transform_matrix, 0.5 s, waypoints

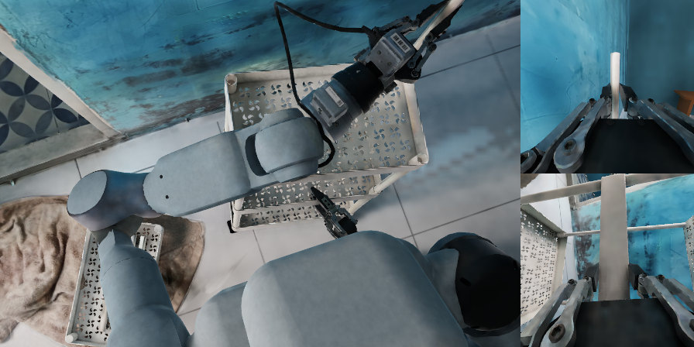R 206 -108 314, 93 34 -16, 19 -5 98, 45. L 354 -314 759, 36 -92 14, -93 -37 -1, 15. Camera 110 46 1458, 15 -5 -99, -32 -95 0
right matrix: -0.327 0.191 0.925 0.206 0.939 -0.048 0.342 -0.108 0.110 0.980 -0.164 0.314; gripper: 0.045
left matrix: -0.058 -0.930 0.364 0.354 0.130 -0.369 -0.920 -0.314 0.990 -0.006 0.142 0.759; gripper: 0.015

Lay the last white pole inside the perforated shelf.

right matrix: -0.330 0.196 0.924 0.206 0.937 -0.049 0.345 -0.108 0.112 0.979 -0.167 0.315; gripper: 0.000
left matrix: -0.078 -0.932 0.354 0.354 0.152 -0.363 -0.920 -0.314 0.985 -0.018 0.170 0.799; gripper: 0.000
